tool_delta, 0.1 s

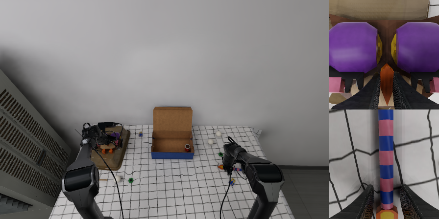R 380 920 386, 17 99 -2, -14 0 -99, 29. L -339 798 490, -1 94 34, 100 -1 6, 14. Camera 936, 0 73 69, 100 0 0

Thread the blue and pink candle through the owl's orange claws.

R502500502500500500501 L500500500500500500486
